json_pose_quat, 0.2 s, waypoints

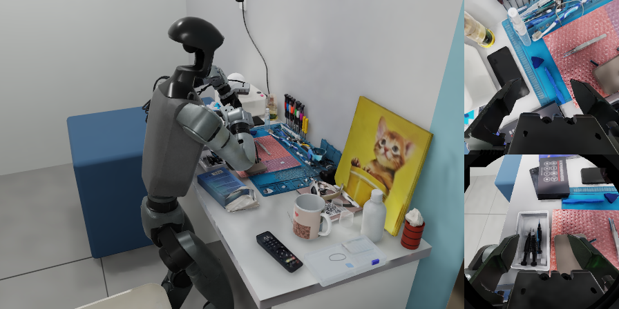R 168 166 78, -16 72 -68, 99 10 -13, 80. L 289 320 91, 46 -18 -87, -44 -90 -5, 81. Camera -248 -1051 739, 30 82 -49, 94 -35 0
{"right": {"position": [0.168, 0.166, 0.078], "rotation": [0.335, -0.633, -0.662, -0.223], "gripper": 0.080}, "left": {"position": [0.289, 0.320, 0.091], "rotation": [0.033, 0.940, -0.226, 0.255], "gripper": 0.081}}

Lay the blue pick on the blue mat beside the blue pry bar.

{"right": {"position": [0.168, 0.165, 0.082], "rotation": [0.346, -0.630, -0.658, -0.224], "gripper": 0.082}, "left": {"gripper": 0.082}}
